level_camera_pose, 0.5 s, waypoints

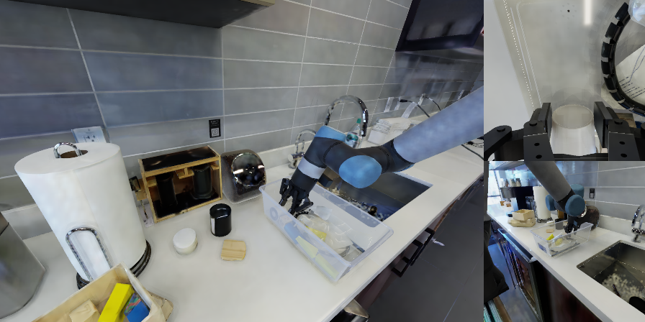R 164 430 491, -33 94 -1, 43 14 -89, 35. Camera 636, 1 45 89, 100 -2 0
R541607373467594499543514411035

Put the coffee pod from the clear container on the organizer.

R543593373466594498544514411000
